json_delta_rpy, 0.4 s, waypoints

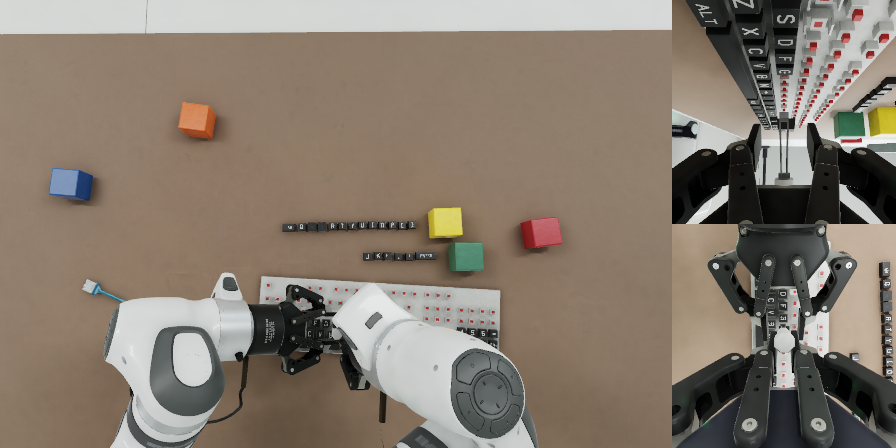R 369 0 149, 3 35 -94, 100 -7 0, 15. L 369 11 78, -6 -82 -57, 100 -6 -1, 42. Camera 457 4 867, 11 0 -99, -1 -100 0

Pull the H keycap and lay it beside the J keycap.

{"right": {"position": {"x": -1.0, "y": -1.1, "z": -0.9}, "grip": 0.00}, "left": {"grip": 0.03}}
